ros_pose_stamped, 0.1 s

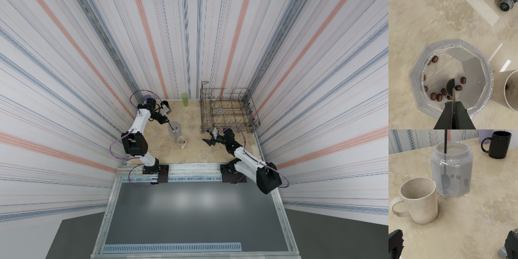R 220 -87 178, 42 86 -28, 90 -44 -1, 80. L 341 209 200, 18 -52 -83, -73 -64 25, 3. Camera -167 -2 954, 49 0 -87, -1 -100 -1
right_pose: {position: {x: 0.2201, y: -0.0872, z: 0.1781}, orientation: {x: -0.680, y: -0.419, z: -0.509, w: 0.322}}
right_gripper: {position: 0.0798}
left_pose: {position: {x: 0.3405, y: 0.2087, z: 0.1997}, orientation: {x: 0.886, y: -0.362, z: 0.191, w: 0.218}}
left_gripper: {position: 0.0026}

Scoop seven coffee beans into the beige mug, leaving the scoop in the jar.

right_pose: {position: {x: 0.2200, y: -0.0872, z: 0.1780}, orientation: {x: -0.680, y: -0.419, z: -0.508, w: 0.322}}
right_gripper: {position: 0.0804}
left_pose: {position: {x: 0.3345, y: 0.1984, z: 0.1969}, orientation: {x: 0.882, y: -0.380, z: 0.183, w: 0.209}}
left_gripper: {position: 0.0000}
